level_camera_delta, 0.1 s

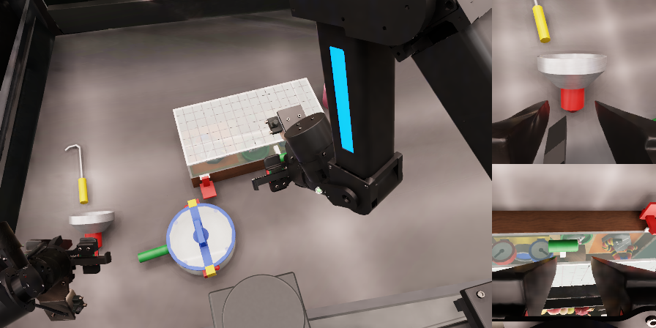R 68 589 325, -30 77 56, -92 -8 -38, 37. L -300 650 191, 6 81 58, 100 -9 1, 48. Camera 713, 0 88 48, 100 0 0

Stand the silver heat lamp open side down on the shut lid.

R485479494498483513499 L500500500500500500501
